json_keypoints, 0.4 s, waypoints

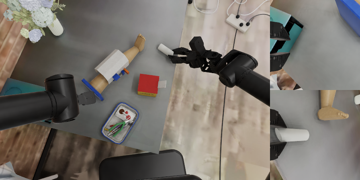R 629 -211 21, 52 53 -67, 71 -70 0, 33. L 389 347 82, 17 44 -88, -97 -9 -23, 29. Camera 190 35 901, 29 -3 -96, -11 -99 0
{"right": {"points": [565.6, -274.5, 100.8, 609.8, -192.2, 21.0, 647.2, -229.3, 20.9]}, "left": {"points": [369.2, 293.6, 187.6, 365.3, 344.3, 76.1, 412.9, 348.8, 87.3]}}

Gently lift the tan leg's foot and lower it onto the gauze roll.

{"right": {"points": [565.5, -274.6, 103.8, 621.2, -203.7, 24.0, 635.4, -217.8, 23.9]}, "left": {"points": [369.1, 293.9, 187.4, 364.7, 344.4, 75.8, 413.2, 349.1, 87.3]}}
